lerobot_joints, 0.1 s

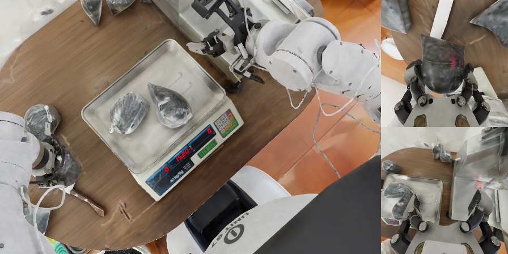R joints -66 -40 80 -136 -50 30 75, 457 -243 297, 82 12 -56, 17 -99 3, 120. L joints -28 -92 89 -64 -130 41 -36, 480 242 98, -12 7 -99, 79 -60 -14, 92. Camera 225 -1 875, 14 -12 -98, -65 -76 0
{"right_j1.pos": -66.1, "right_j2.pos": -40.1, "right_j3.pos": 79.8, "right_j4.pos": -135.7, "right_j5.pos": -50.0, "right_j6.pos": 30.1, "right_j7.pos": 75.0, "right_grip.pos": 100, "left_j1.pos": -28.2, "left_j2.pos": -92.0, "left_j3.pos": 88.9, "left_j4.pos": -64.4, "left_j5.pos": -129.8, "left_j6.pos": 40.5, "left_j7.pos": -36.3, "left_grip.pos": 77}

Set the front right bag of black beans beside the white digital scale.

{"right_j1.pos": -66.1, "right_j2.pos": -40.1, "right_j3.pos": 79.8, "right_j4.pos": -135.7, "right_j5.pos": -50.0, "right_j6.pos": 30.1, "right_j7.pos": 75.0, "right_grip.pos": 100, "left_j1.pos": -25.8, "left_j2.pos": -93.3, "left_j3.pos": 87.5, "left_j4.pos": -58.9, "left_j5.pos": -131.4, "left_j6.pos": 40.7, "left_j7.pos": -35.4, "left_grip.pos": 43}
